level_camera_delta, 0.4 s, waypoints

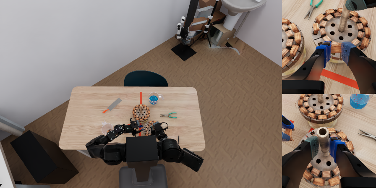R 61 1200 387, -33 58 74, 91 0 41, 19. L -23 1225 386, 83 50 26, 30 0 -95, 18. Camera 1370, -2 88 48, 100 2 0

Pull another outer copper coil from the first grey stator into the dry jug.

R500498502502500501522 L333510505494455511482
